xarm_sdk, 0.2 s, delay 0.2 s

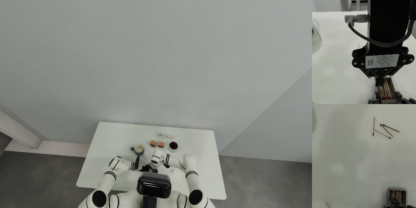R 263 -47 34, 0 -1 -100, -100 2 0, 1. L 251 -17 16, -6 -78 -62, -100 8 1, 31. Camera -43 -13 1319, 62 -3 -79, -1 -100 3
right.set_servo_cartesian([263.2, -47.5, 34.2, -179.9, -0.5, -91.1])
right.set_gripper_position(14)
left.set_servo_cartesian([251.4, -17.0, 15.7, 179.5, -51.8, -94.1])
left.set_gripper_position(430)

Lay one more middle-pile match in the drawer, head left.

right.set_servo_cartesian([259.8, -46.2, 22.2, -179.8, -0.3, -94.1])
right.set_gripper_position(0)
left.set_gripper_position(409)
